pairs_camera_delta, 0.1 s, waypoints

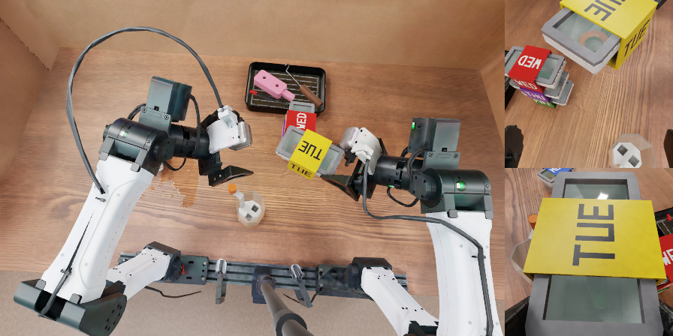R 172 -10 600, -70 -17 70, 47 -84 27, 70. L -19 -34 593, 79 8 61, 14 94 -32, 94. Camera 858, 1 -37 -93

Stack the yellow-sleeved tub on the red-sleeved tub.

R: position x=+2 y=-21 z=-4 rotation rx=-4.3 ry=+4.5 rz=+12.3 grip=-40 | L: position x=-27 y=+3 z=+23 rotation rx=-2.6 ry=-4.6 rz=-8.1 grip=+1
